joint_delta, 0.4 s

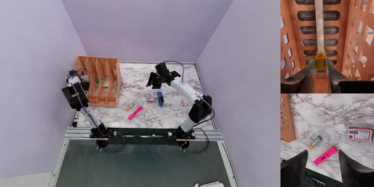R joints 31 94 85 -45 -8 41, 326 -53 189, 42 42 -80, -2 -88 -47, 51. L joints 30 114 82 -42 11 33, 355 504 28, 33 -2 -94, -6 -100 0, 15. Camera -180 34 939, 50 -1 -86, 1 -100 2

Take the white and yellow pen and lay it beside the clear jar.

R534548543557492708501 L502449625342503499485
